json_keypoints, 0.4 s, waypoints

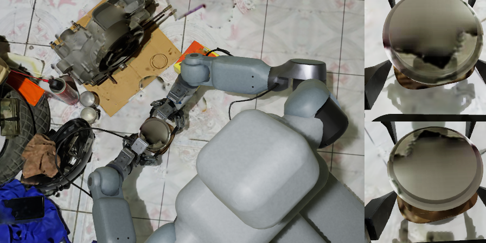R 311 1 79, -9 65 -76, 99 13 0, 95. L 301 68 78, 10 -64 -76, -99 -15 0, 96. Camera 78 116 1739, 12 -11 -99, -69 -72 0
{"right": {"points": [321.5, -77.1, 169.8, 254.5, -7.1, 78.7, 368.2, 8.2, 79.1]}, "left": {"points": [289.3, 144.8, 168.9, 243.5, 59.2, 77.6, 357.9, 76.3, 77.6]}}

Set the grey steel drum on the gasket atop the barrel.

{"right": {"points": [320.8, -69.0, 170.8, 258.4, 3.3, 81.3, 361.8, 17.9, 81.9]}, "left": {"points": [291.5, 135.1, 170.8, 251.1, 48.6, 81.0, 355.4, 63.5, 81.5]}}
